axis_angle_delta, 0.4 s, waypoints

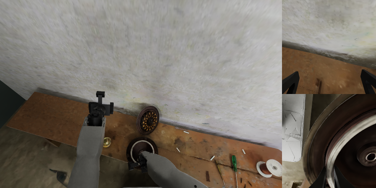R 303 40 59, 3 1 -100, 98 21 3, 11. L 595 294 333, 78 9 -62, 1 -99 -13, 89. Base. Camera 162 59 1063, 57 0 -82, 0 -100 -1

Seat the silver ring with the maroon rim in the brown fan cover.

right position: -0.4 0.0 -0.2; rotation: -0.10 0.99 0.09 0.6; gripper: 0.0
left position: 0.0 0.0 0.0
base: 0.0 0.0 0.0
